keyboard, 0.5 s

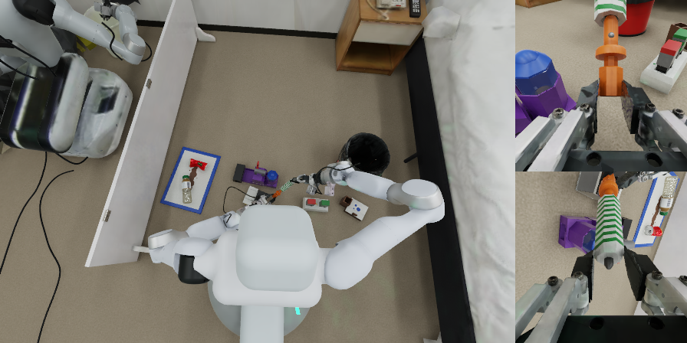R 197 1235 369, -66 74 13, -75 -66 -2, 29. L 104 1338 311, 78 33 54, 56 3 -83, 22. Camera 1491, 0 95 32, 100 0 0

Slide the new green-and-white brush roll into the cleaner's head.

R> a9 f10 s6 x29 L> f1 x22
